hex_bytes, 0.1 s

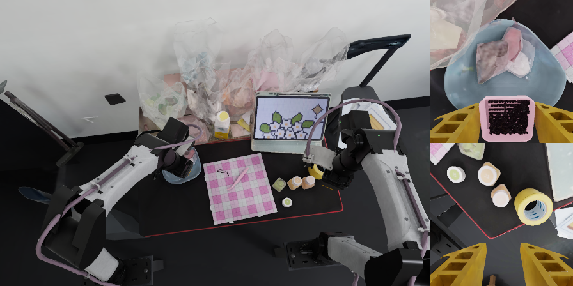R 323 735 208, 1 100 1, 42 -1 91, 35. L -136 822 270, 8 98 16, 88 0 -47, 51. Camera 882, -1 92 39, 100 1 0

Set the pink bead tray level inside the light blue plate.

8008008008008008009EF80080080080080080091A
